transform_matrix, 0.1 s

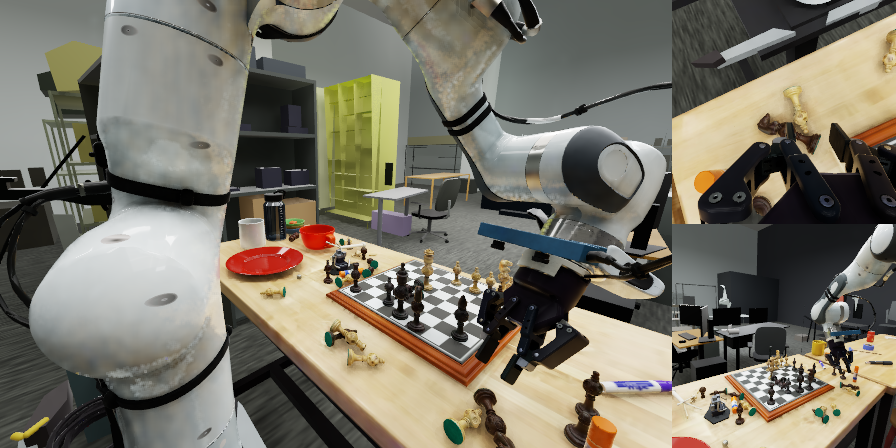R 341 -214 84, -56 19 -81, 45 89 -10, 41. Camera -39 -310 370, 64 73 -25, 75 -66 0
matrix: -0.698 0.445 -0.560 0.341 0.414 0.890 0.192 -0.214 0.584 -0.098 -0.806 0.084; gripper: 0.041

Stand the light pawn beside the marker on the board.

matrix: -0.687 0.426 -0.588 0.332 0.412 0.896 0.168 -0.216 0.599 -0.127 -0.791 0.080; gripper: 0.040
